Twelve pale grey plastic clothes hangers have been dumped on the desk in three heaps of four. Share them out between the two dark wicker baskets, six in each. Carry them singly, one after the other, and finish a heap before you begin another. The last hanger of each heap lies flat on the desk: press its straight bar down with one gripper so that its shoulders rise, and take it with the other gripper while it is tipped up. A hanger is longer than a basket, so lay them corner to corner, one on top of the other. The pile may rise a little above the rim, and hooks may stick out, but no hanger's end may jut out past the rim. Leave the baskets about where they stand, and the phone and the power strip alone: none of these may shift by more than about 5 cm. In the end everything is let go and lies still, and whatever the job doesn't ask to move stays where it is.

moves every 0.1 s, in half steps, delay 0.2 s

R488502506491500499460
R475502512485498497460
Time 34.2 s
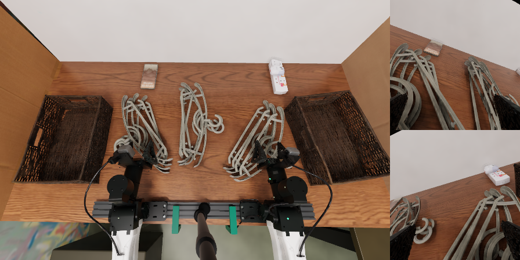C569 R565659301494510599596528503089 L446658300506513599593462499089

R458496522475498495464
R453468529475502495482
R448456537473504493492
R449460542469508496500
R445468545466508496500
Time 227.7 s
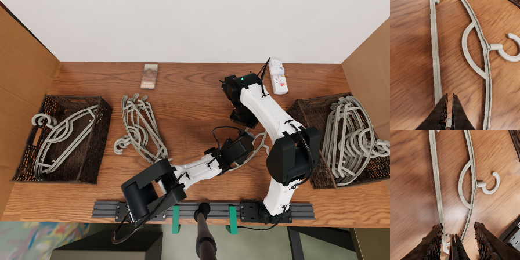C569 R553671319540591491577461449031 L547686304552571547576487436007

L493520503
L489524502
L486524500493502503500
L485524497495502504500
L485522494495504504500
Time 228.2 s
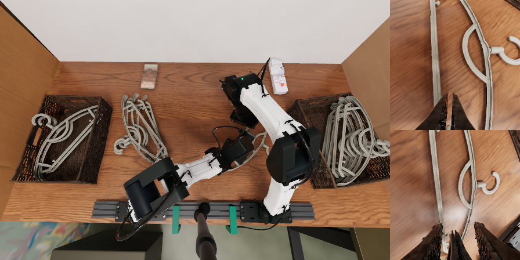C569 R553671319540591491577461449031 L548687306553570548576486437007

L486522493494504505500
L484524491494502505500
L484522491494502505500
L484522491494502505500
L487518494497502505500
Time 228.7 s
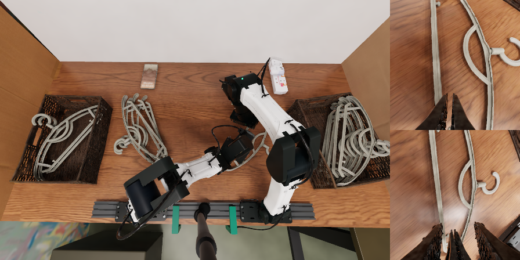C569 R553671319540591491577461449031 L548687306553570548576485437007

L492512494
L495508497
hold
hold
hold
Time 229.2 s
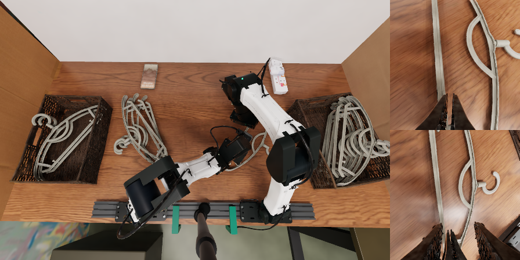C569 R553671319540591491577461449031 L546690305552572546576485436007

hold
L499504502
L496508502
L495512504
L493510507
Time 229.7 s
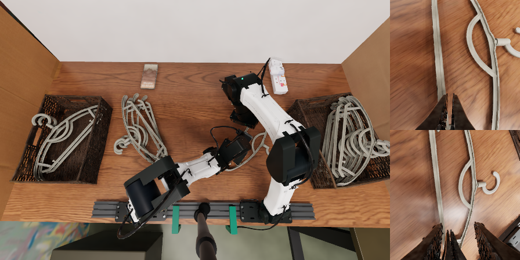C569 R553671319540591491577461449031 L546690305552572546576486436007

L494508508
L494508508
L494510508
L494510508
L494510508
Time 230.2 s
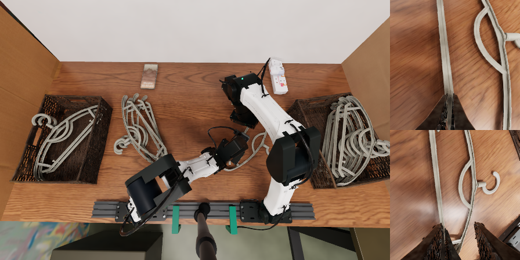C569 R553671319540591491577461449031 L544693306551573546576486436007

L493512507
L494512505
L496508502
L497508501
L498506499
